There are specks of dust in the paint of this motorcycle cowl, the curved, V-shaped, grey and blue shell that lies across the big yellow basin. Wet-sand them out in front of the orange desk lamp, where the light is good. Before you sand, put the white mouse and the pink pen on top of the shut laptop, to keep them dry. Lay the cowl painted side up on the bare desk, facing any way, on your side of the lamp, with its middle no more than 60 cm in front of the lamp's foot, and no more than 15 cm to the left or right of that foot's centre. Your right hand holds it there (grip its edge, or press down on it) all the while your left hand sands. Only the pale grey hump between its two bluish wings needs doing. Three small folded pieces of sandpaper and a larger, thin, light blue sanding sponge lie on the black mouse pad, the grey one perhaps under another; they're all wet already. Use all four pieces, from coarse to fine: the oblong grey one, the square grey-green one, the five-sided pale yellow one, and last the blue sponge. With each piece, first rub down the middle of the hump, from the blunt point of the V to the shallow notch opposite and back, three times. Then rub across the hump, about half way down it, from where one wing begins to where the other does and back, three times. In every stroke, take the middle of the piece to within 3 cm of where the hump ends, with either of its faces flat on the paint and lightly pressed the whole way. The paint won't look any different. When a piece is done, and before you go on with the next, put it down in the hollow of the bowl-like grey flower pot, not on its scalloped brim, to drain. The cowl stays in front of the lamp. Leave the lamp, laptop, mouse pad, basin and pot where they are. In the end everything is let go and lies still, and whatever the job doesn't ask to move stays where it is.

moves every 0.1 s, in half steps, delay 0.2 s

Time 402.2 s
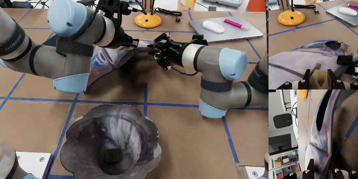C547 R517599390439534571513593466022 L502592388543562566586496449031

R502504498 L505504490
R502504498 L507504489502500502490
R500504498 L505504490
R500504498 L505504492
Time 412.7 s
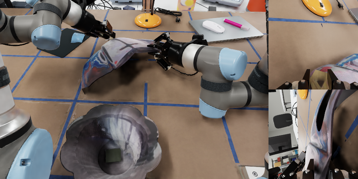C547 R517599390439534571513593466022 L480604420562568539578452461031

R500504498
R502504498
R502504498
R502504498
R500504498
R500504498
R500504498 L493484507
R502504498 L485466511502498502490
R502504498 L481456486510488505490
R502504498 L478446458519478508490
R502504498 L478442406531462513490
R500504498 L477438365542450517490
R500504498 L479442351544446516490
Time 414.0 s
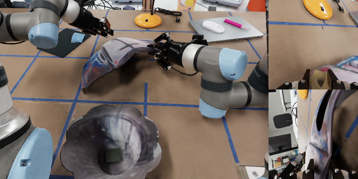C547 R517599390439534571513593466022 L478600419559568544581455463031

R500504498 L481444349546448516490
R502504498 L490468376535458513490
R500504498 L498492406527470508490
R500504498 L503508438518480504490
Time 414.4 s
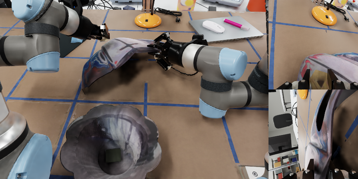C547 R517599390439534571513593466022 L475595403542563565591466474031

R500504498 L507520461510490503490
R500504498 L508518477506494501490
R502504498 L507512487
R502504498 L505506494
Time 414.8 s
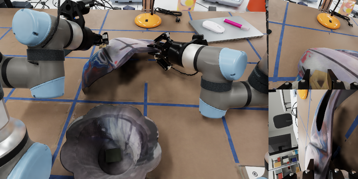C547 R517599390439534571513593466022 L475595394533558575594471481031

R500504498 L504504496
R500504498
R500504498
R502504498
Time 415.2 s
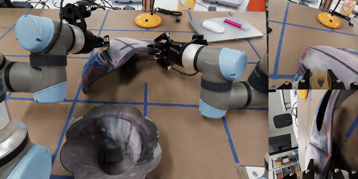C547 R517599390439534571513593466022 L476596393532557575594472481031

R500504498
R500504498
R500504498
R500504498
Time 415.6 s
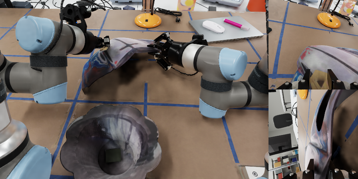C547 R517599390439534571513593466022 L476596393532557575594472481031

R500504498 L500502500
R500504498
R502504498
R502504498 L502504500
R502504498
R500504498 L502504500
R500504498
R500504498 L500502500
R500504498 L500502502
R500504498 L500502502
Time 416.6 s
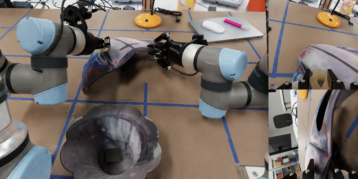C547 R517599390439534571513593466022 L476597392532557575594472481031

R502504498 L502504502
R502504498
R502504498
R500504498 L500502500
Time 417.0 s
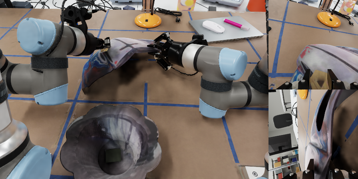C547 R517599390439534571513593466022 L476597392532557575594472481031

R500504498 L500502500
R500504498 L500504500
R502504498 L500504500
R500504498 L500500500
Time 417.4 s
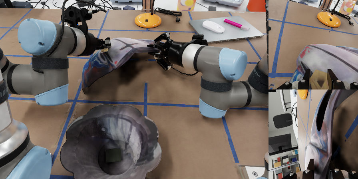C547 R517599390439534571513593466022 L477597393532557576594472481031

R500504498
R500504498 L500498498
R500504498 L500496498
R500504498 L498494498
R502504498 L498494498
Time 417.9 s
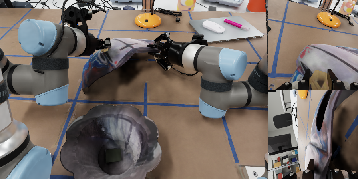C547 R517599390439534571513593466022 L477597393532557576594472481031

R502504498 L498496498
R502504498 L502496500
R500504498 L504498502
R500504498 L508498503
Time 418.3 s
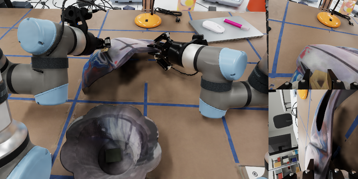C547 R517599390439534571513593466022 L477597392532557575594472481031

R500504498 L513498507502500502490
R502504498 L517498509
R500504498 L517500509
R500504498 L519502508
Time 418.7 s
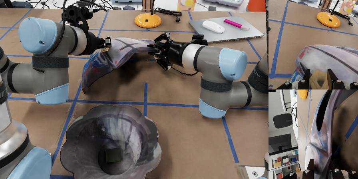C547 R517599390439534571513593466022 L477597393532557576594472481031

R500504498 L519502508500500502490
R500504498 L519502508
R500504498 L519502508498498504490
R502504498 L517502509
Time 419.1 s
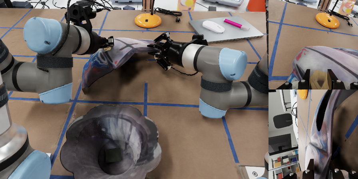C547 R517599390439534571513593466022 L479597394532557576594473481031

R502504498 L517502509
R500504498 L517500509
R500504498 L521500510496500504490
R500504498 L521498510
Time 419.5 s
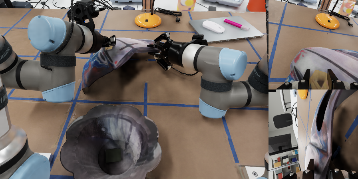C547 R517599390439534571513593466022 L481596395531557576595474481031

R502504498 L523498510496500504490
R500504498 L523498512496500504490
R500504498 L527498514497500506490
R500504498 L527498514497500506490
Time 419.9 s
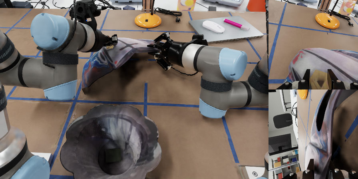C547 R517599390439534571513593466022 L482596396530558576595475482031

R500504498 L500500500500500500490
R500504498
R502504498 L496500496
R502504498 L496500496
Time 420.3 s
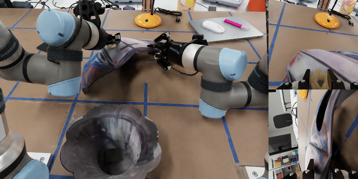C547 R517599390439534571513593466022 L484596397529559576595476482031

R500504498 L496502498
R500504498
R500504498
R502504498
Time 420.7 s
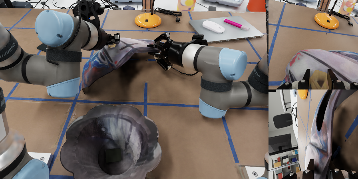C547 R517599390439534571513593466022 L483596397529558576595475482031

R500504498
R500504498
R500504498
R500504498 L492482505500502502490
R500504498 L485466509
R502504498 L466468529505516508490
R502504498 L450476548509530511490
R500504498 L422498581516552521490
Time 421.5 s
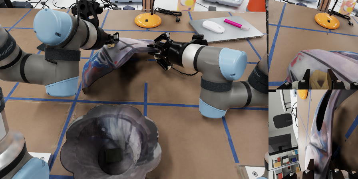C547 R517599390439534571513593466022 L482595397530558576595476481031

R500504498 L401514607520570528490
R500504498 L386532622525580532490
R502504498 L378544629525584534490
R500504498 L393568611522574528490
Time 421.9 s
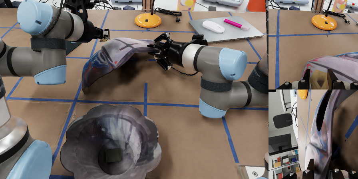C547 R517599390439534571513593466022 L474594405539558572592485463031

R500504498 L409590592520560522490
R500504498 L437598561515542515490
R500504498 L459602540511526509490
R500504498 L478586522506514505490
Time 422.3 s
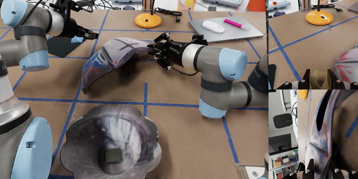C547 R517599390439534571513593466022 L461602419553558562576500435031

R500504498 L489570511502506502490
R502504498 L495550506
R502504498 L498536504
R500504498 L500526502
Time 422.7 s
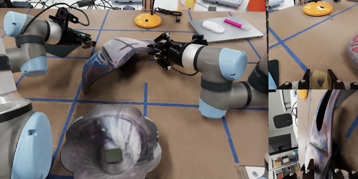C547 R517599390439534571513593466022 L458613422556557560571504429031

R500504498 L500518502
R500504498 L500512502
R500504498 L500506502
R500504498
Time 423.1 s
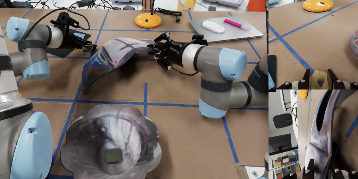C547 R517599390439534571513593466022 L458617422556558559571504429031

R500504498
R500504498
R500504498
R502504498
R502504498
R502504498
R500504498 L500502500500500500514
R500504498 L500502500500500500511
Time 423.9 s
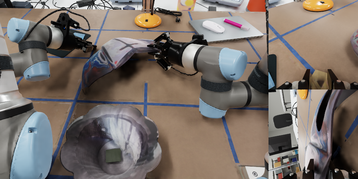C547 R517599390439534571513593466022 L457617423556557559571504429031

R500504498 L500504500500500500511
R500504498 L500504500500500500511
R500504498 L500504500500500500509
R500504498
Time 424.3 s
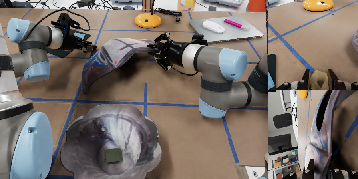C547 R517599390439534571513593466022 L457618423556557560571504429037

R500504498 L500504500
R502504498 L500504500
R502504498 L500504498
R502504498 L500506498
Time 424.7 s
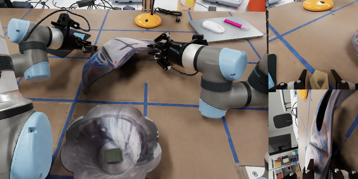C547 R517599390439534571513593466022 L457618423556557560571504429041

R500504498 L500500500
R500504498
R500504498 L500498500
R500504498 L500496498
R500504498 L498494498
R500504498 L498494498
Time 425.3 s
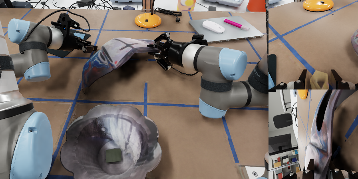C547 R517599390439534571513593466022 L458618423556557560571504429041

R502504498 L500494498
R502504498 L500496498
R500504498 L500496498
R500504498 L502496498
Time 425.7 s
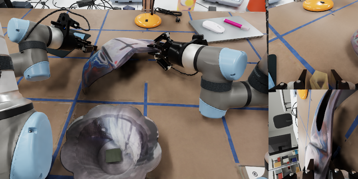C547 R517599390439534571513593466022 L457617423556557559571504429041

R500504498
R500504498
R500504498
R500504498
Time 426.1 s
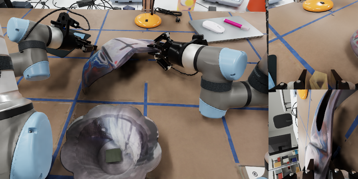C547 R517599390439534571513593466022 L457617422556557560571504429041

R500504498
R502504498
R502504498
R500504498
R500504498 L500502502
R500504498 L500504502
R502504498 L500504502
R500504498
R500504498
R500504498
R500504498
R500504498
R502504498
R502504498
R500504498 L500500500502500500460
R500504498 L500500500502500500460
